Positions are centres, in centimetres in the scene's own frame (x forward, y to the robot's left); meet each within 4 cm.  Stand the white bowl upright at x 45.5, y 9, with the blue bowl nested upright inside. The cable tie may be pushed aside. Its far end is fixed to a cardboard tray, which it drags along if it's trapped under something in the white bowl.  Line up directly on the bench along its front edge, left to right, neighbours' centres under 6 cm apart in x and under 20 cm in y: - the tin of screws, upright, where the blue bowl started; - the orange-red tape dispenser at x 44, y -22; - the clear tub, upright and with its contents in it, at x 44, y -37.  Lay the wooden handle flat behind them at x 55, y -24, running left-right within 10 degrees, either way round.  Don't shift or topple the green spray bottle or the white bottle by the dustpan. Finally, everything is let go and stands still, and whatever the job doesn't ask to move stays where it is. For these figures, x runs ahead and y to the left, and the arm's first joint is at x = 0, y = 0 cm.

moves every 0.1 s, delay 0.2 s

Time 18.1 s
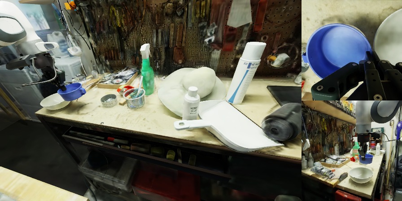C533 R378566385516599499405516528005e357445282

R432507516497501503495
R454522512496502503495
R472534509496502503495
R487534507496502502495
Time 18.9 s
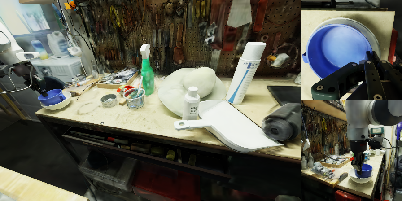C533 R353576388514599496405514528005e355447291

R501505508
R501504507
R501503506
R501503506
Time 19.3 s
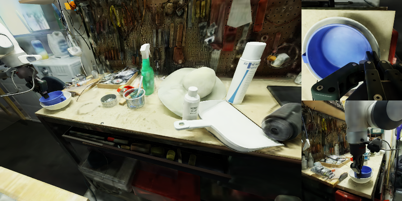C533 R353578389514599496405514528005e356447294

R501503506
R501503506
R500502505
R500501503
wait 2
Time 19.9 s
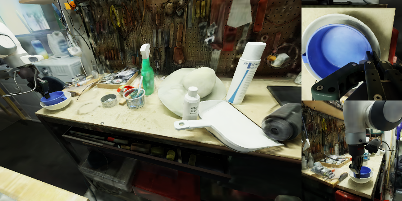C533 R353579390513599496405514528005e357448295

hold
R500498499
R500498499
R500499499
R500499498
R500499498
R501499498
R501499498
R501498498500500500514
R500498498500500500513
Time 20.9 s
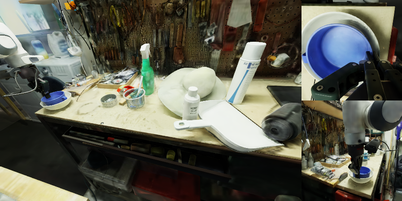C533 R353579391513599496405514528005e357448296

R499491499500500500513
R498484499
R500468499
R502454498
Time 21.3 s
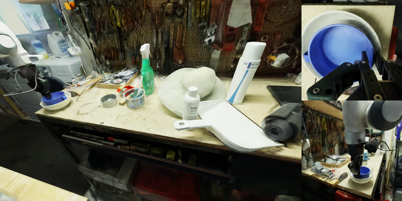C533 R353578391513599496405514528018e357448295

R519456498499500502500
R535464498500499504500
R558482497500499506516
R574496496499499508516
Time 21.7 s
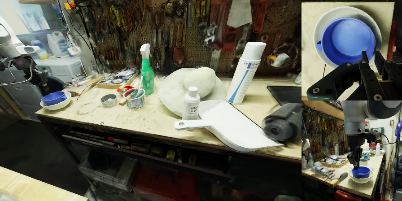C533 R356567392515599498405515529018e356446289

R583506493499500508513
R584510493500499509500
R581511495501499508500
R579513497502499508500
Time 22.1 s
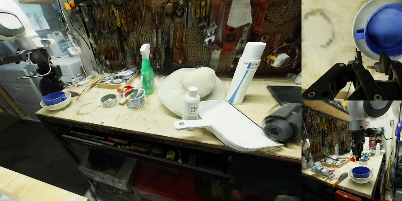C533 R380563391511599498405512529035e358446286

R578513500502499508500
R578512503502498508500
R570511505502498507500
R562511507502498506500
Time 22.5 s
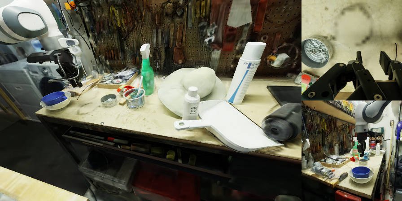C533 R409564386506600498405506530035e364446288

R544510509502499505500
R530509511501499504500
R515508511501499504500
R506506511501498503500
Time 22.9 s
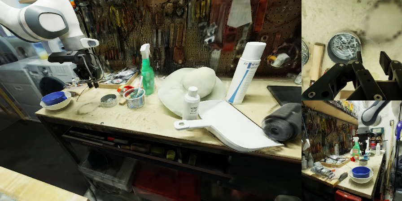C533 R425566385503600499405503530035e369448292

R501506509501498503500
R500505507501499503500
R500505507501499503500
R500505507501499503500
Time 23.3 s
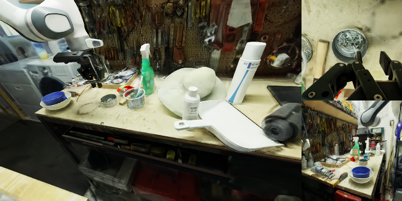C533 R427566386503600499404503529035e371448294

R501504506
R501504504
R500502503
hold
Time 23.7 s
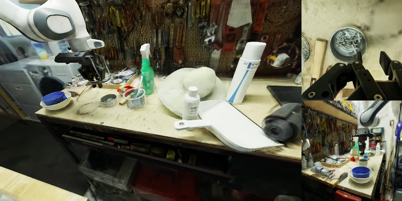C533 R427567387500600500404500528035e371449295

hold
hold
hold
R500499498
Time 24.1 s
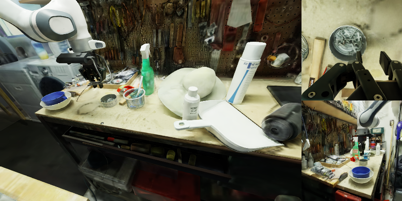C533 R427568388500600500404500528035e372449296

R500499498
R500499498
R499499498
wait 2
R499506498
R499514498
R499530498
R499546499
R500550501
R500548501
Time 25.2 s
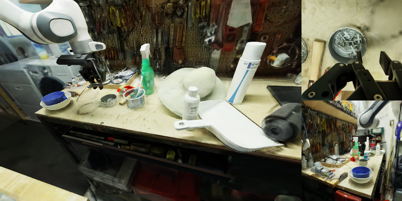C533 R427572387500600500404500528035e373450298

R501536502
R501527502
R501516502
R501509502
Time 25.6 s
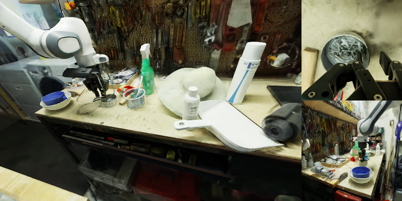C533 R427584387499600499404500528035e376452303

R501505502
R501504502
R501504501
R501504501
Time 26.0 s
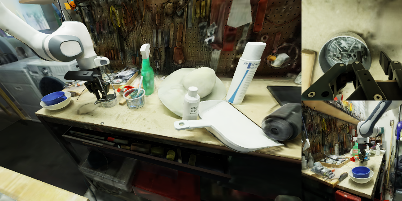C533 R427585387499600499404500528035e376453304

R500504501
R500503500
R500502500
hold
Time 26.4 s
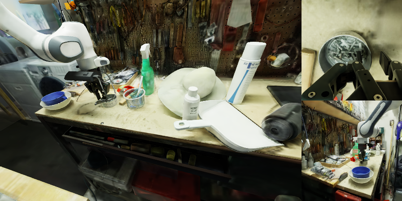C533 R427586388500600500404500528035e376453304

hold
hold
hold
R500499500500501500465
R500499500500501500465
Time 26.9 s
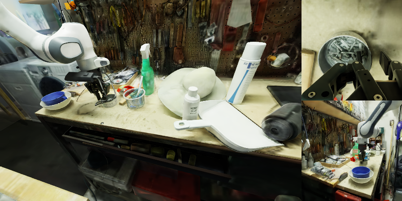C533 R427586388500600500404500528035e377453304

R500499500500501500469
R500499500500500500479
R500499500500500500490
hold
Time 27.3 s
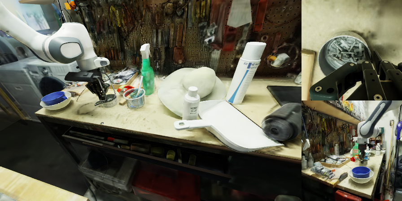C533 R427586388500600500404500528004e377453304

R499493499
R499487499
R489480496
R480474492
R459476484
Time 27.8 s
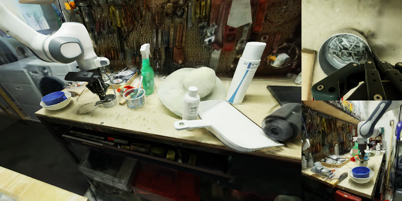C533 R427585388500600501404500529004e376452303

R441481476
R435489472
R437494470
R456503475
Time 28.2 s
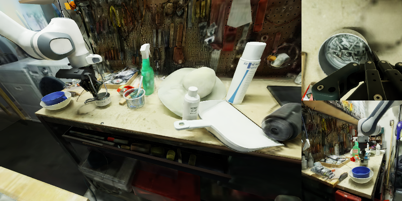C533 R417582386500600501404500529004e372450299

R472511482
R487513489
R495512494
R499507498
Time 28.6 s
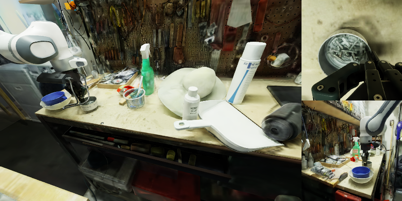C533 R404584380499600500404499529004e367448294

R500503501
hold
hold
hold
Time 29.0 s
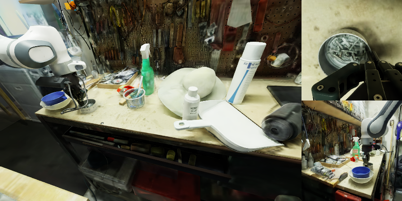C533 R403586379499600500404499529004e367448294

R500500501500500499524
R500500501500500499524
R500493501500499499522
R501487500499499499512
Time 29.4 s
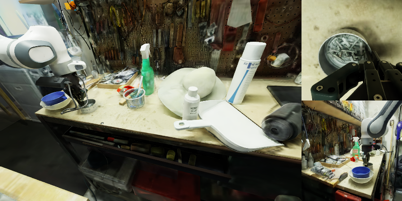C533 R403586379500600500404499529016e367448294

R503468499
R505450499
R519440498
R532438497498500499500
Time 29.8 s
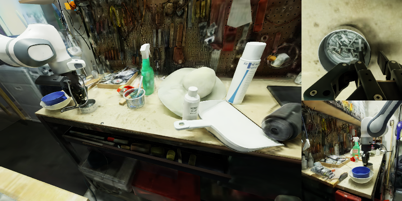C533 R403583380500600501404500529028e366447292

R554451496498499498500
R571465496497498497500
R581477497496498497500
R585484500495498498500
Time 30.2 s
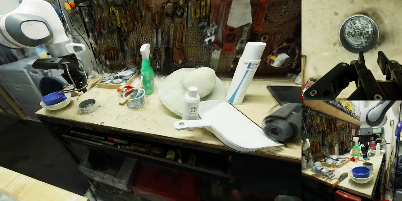C533 R412567382503600502405502530028e364446286

R585488504494497498500
R585490507494497498500
R578496507495497499500
R571502507495497499500
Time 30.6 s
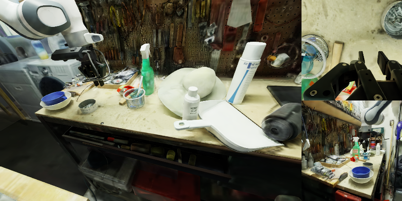C533 R440560381509600501405508531028e371448291

R552517505495497500500
R537529504495497500500
R521530503496497501500
R513525504497497501500
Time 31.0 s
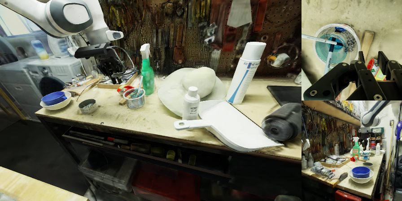C533 R456562382511599500406510531028e377451298

R509514503498497500500
R508504502499497500500
R508499501499497500500
R507497501500497500500
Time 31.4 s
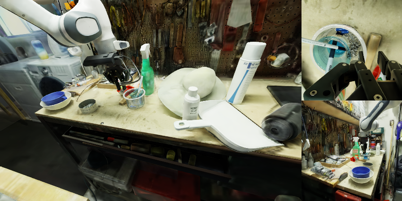C533 R458571383510599497405510531028e381454303

R507497500500497500500
R506498500499497500500
R505498500
R504499500
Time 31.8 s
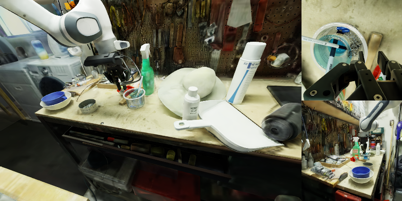C533 R459570383510599497405510530028e381454303

R501500499
hold
R498501499
R498500499
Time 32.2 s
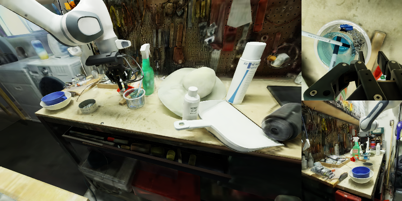C533 R460570383511599497405511528028e382454303

R498499499
R498499499
hold
hold
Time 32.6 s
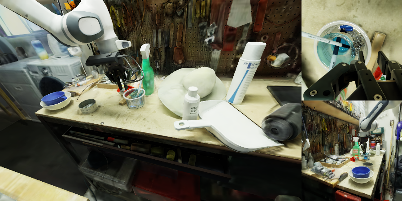C533 R460570383510599497405511528028e382454304

hold
R499505499500497500500
R498511498500494500500
R498519498501495500500
R499526498501496500500
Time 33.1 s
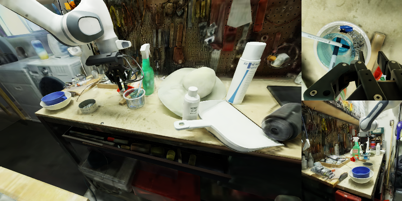C533 R460570383510599496404510526028e382455304

R500527499
R501525500
R501517501503500498500
R501510501503500498500
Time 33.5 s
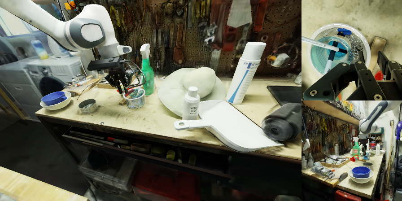C533 R459577382509599495403510523028e383456306

R501505500503500498500
R501502500503500498500
R501502500503500498500
R501502500503500499500
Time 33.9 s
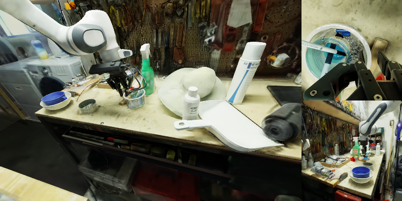C533 R459579382509599495403510523028e384457307

R500502498
R500501498
R500499498
R499498499
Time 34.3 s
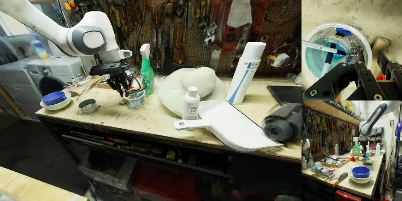C533 R460580383510599497403510523028e384457307

R499497499
R498497500
R498498500
R498499500
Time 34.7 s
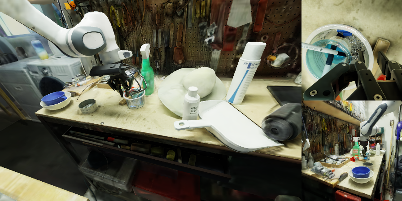C533 R460580382510599497403511523028e384457306

hold
hold
hold
R499500501500500500472
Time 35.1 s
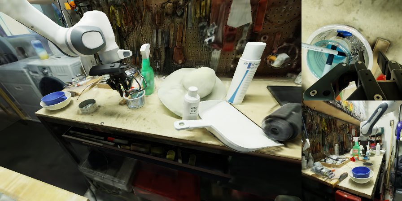C533 R460579382510599498403511523028e384456306

R499500501500500500472
R499500501500500500476
R499500501500500500486
R499500501500500500492
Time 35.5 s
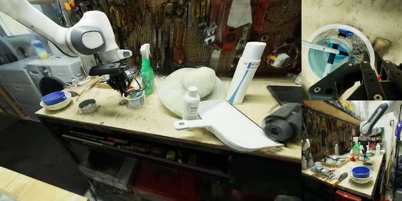C533 R460579382510599498403511523008e384456306

R499500501500500500492
R499493500500500500492
R499487500
R502479491
R504471480499502500492
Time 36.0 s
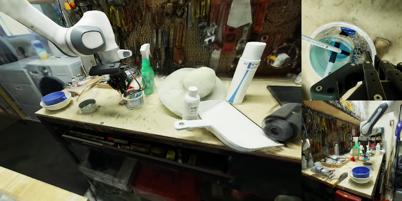C533 R460579382510599498403511523008e384456306

R509476458499503500492
R513483439499504500492
R514492430499504500492
R513498430499503500492
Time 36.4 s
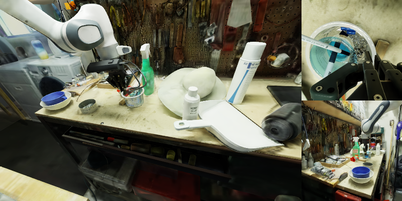C533 R462574376510599498404511525008e382453301

R509506449
R506514467501501499492
R503515485
R503513495
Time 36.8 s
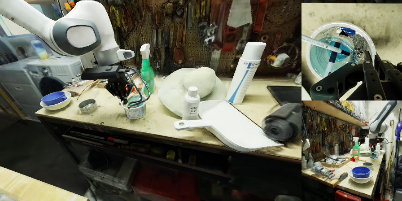C533 R465576357509600496405509528008e381451295

R505507500
R507503502
R507502502
R507502502
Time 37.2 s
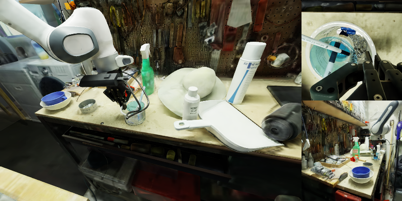C533 R464579355509600497405509528008e381451294

R507502501
R506501501
R504501501
R503501501
